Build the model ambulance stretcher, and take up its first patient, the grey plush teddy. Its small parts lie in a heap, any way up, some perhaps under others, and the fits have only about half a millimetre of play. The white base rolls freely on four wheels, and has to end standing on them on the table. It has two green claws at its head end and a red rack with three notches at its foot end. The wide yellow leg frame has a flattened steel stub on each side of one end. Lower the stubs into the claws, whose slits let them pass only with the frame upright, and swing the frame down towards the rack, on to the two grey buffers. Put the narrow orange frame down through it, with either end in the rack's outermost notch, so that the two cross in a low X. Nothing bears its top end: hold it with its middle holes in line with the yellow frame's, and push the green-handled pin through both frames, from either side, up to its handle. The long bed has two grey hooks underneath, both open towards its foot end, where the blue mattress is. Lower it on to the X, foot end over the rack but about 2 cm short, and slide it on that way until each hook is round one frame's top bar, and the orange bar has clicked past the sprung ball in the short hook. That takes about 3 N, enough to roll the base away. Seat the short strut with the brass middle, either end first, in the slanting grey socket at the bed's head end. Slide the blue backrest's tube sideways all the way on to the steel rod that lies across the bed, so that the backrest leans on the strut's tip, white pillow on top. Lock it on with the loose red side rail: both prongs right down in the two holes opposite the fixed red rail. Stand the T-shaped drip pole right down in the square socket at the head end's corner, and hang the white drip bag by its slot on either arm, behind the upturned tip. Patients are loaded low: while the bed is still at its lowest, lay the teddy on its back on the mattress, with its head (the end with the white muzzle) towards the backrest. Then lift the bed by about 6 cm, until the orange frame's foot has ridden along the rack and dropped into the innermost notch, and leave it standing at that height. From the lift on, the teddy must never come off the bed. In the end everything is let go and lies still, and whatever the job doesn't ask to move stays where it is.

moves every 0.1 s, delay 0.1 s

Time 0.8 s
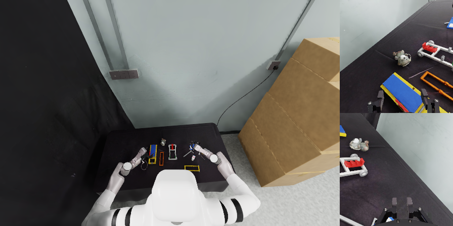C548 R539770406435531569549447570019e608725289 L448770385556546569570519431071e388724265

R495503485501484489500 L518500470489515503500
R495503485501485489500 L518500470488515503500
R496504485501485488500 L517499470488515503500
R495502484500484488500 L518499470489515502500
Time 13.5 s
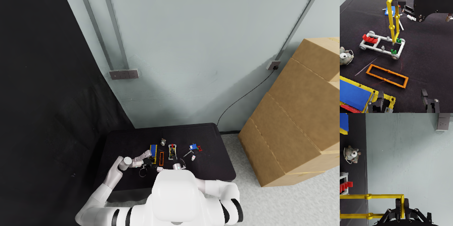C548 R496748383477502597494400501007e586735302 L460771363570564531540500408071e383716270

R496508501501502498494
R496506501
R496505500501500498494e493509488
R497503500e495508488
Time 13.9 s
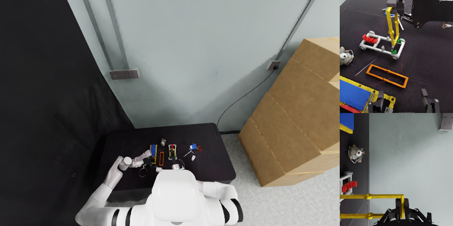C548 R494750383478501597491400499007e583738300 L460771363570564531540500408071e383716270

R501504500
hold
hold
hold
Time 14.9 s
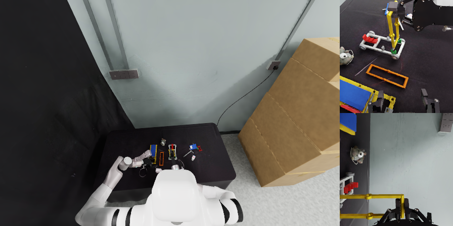C548 R494752383478502598491400500007e581742292 L460771363570564531540500408071e383716270

R500505500e495506485
R500506500e494508481
R501507499
R500503500
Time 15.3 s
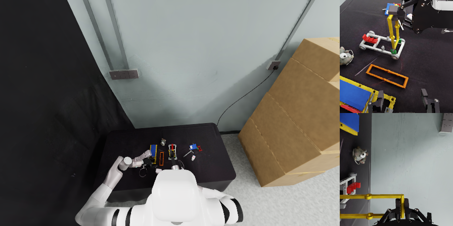C548 R493753383478501598491400499007e580744288 L460771363570564531540500408071e383716270

R502504500500500502494
R504504500499500504494e497505482
R505505499499500504494e496505479
R505505499498501504494
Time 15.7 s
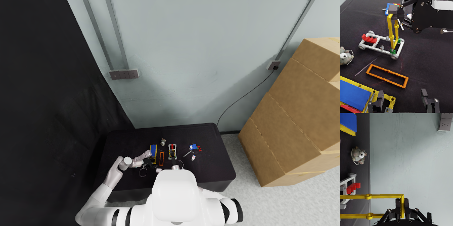C548 R494753383478499598495400498007e579745284 L460771363570564531540500408071e383716270

R505505499498500504494
R505506499499500504494
R503505499
R501505499
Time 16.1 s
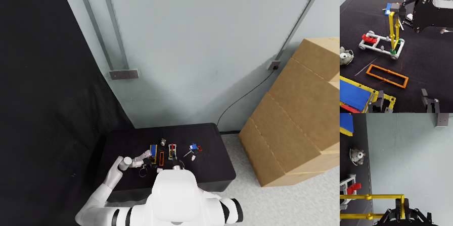C548 R496754383478498598500400498007e578745280 L460771363570564531540500408071e383716270

R501505500e498501495
R501505500
R501505499
R500505499
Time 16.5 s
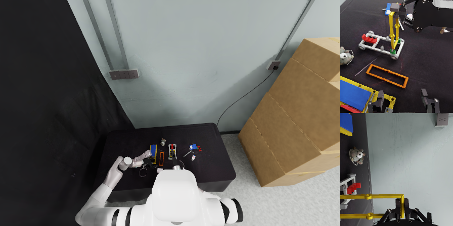C548 R496754383478498598501400498007e578746279 L460771363570564531540500408071e383716270

R500504499
R500504499
R500504499
R500504499
R500504499
R500504499
R500504499
R500501499
R500498499
R498496499499500497494
R496494500500500495494
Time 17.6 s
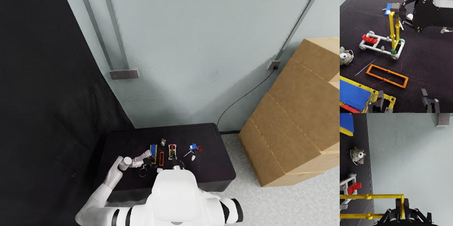C548 R496754383478500598500400500007e578746280 L460771363570564531540500408071e383716270

R495492501501500495494
R494491501501500494494e495501501
R495490500502499496494e495502497
R497492500
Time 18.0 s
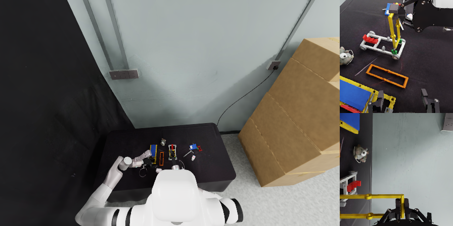C548 R494753382478503598491400501007e578745282 L460771363570564531540500408071e383716270

R500494501
R500494501
R499494501
R499494501
R500496501
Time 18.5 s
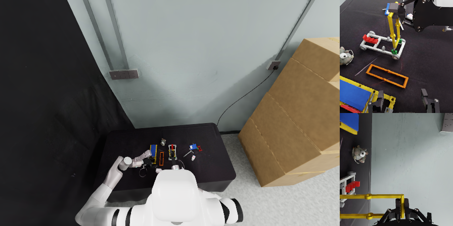C548 R494752383478502598491400500007e577746281 L460771363570564531540500408071e383716270

R500497500
hold
hold
hold
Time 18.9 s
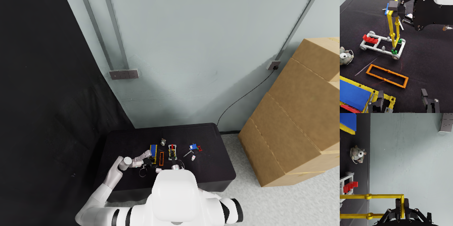C548 R494751383478502598491400500007e577746281 L460771363570564531540500408071e383716270

hold
R500502499
R500503498
R500506499
R500507500e496502491
R501507500e495503490
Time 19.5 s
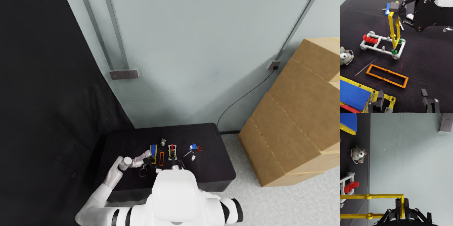C548 R493752382478501597491400499007e577746280 L460771363570564531540500408071e383716270

R502507500
R500505501
R499503501
R501502500499500502494
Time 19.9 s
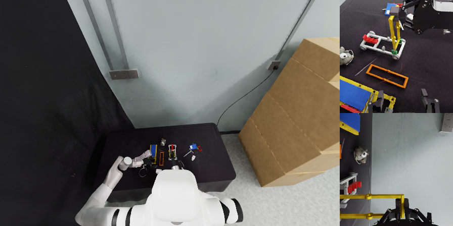C548 R494754382478501598491400499007e576747277 L460771363570564531540500408071e383716270

R504502500500500504494
R505502500500500504494
R505504501499500504494
R505504501499500504494
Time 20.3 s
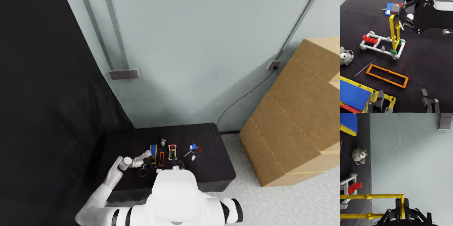C548 R495754382478500598497400499007e576747276 L460771363570564531540500408071e383716270

R505503500499500503494
R503503500
R502502500e499501495
Re498501496
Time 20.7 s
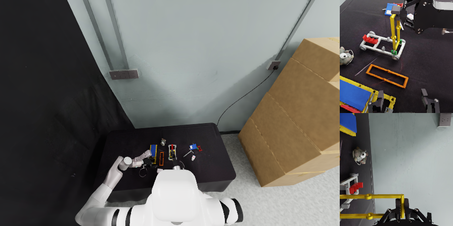C548 R496755382478500597500400500007e576747274 L460771363570564531540500408071e383716270

hold
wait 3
R500502500
R500503500
R500503500
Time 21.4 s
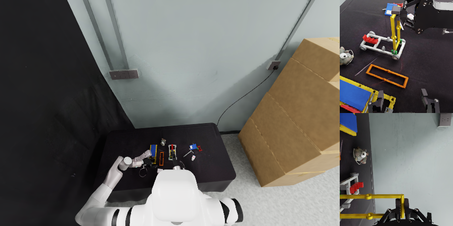C548 R496755382478500597500400500007e575747274 L460771363570564531540500408071e383716270

R500502501
R500502502498500500494
R500501503
R500500503498500500494
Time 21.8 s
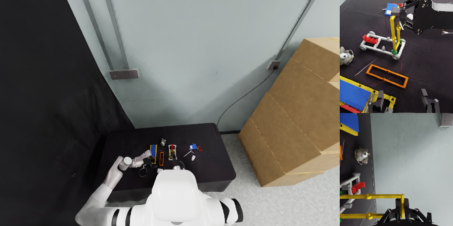C548 R496756383478502597500400502007e575747274 L460771363570564531540500408071e383716270

R500500503497500500494
R500500503
R500501509491500500494
R500503516485500499494
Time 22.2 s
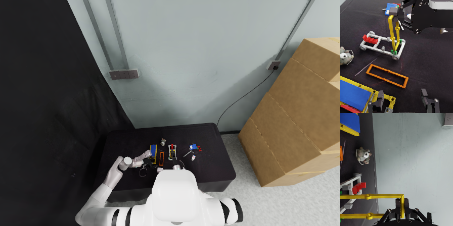C548 R496756385478509597500400509007e575747277 L460771363570564531540500408071e383716270

R500503518483500499494
R500505519482500499494
R500507519481500499494
R500508519481500499494
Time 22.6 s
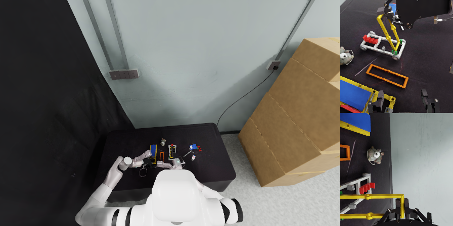C548 R496759392478535591499407536007e574745287 L460771363570564531540500408071e383716270

R500509519482500500494
R500509519482500499494
R500511518481500499494
R500512518482500499494
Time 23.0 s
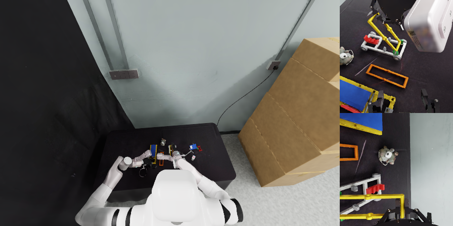C548 R496763399478559577499420561007e570742300 L460771363570564531540500408071e383716270

R500512517482501499494
R500513516482501499494
R500514515482500499494
R500515514482500499494e489477533
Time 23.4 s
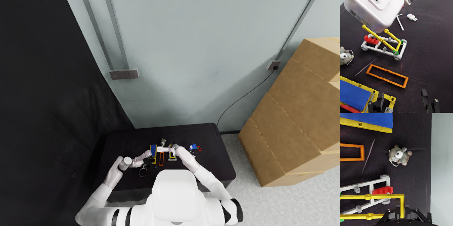C548 R495770405478578558498440580007e565736312 L460771363570564531540500408071e383716270

R501514512483501499494e491476532
R502512511487500498494
R501510508489500499494
R500505505494501499494
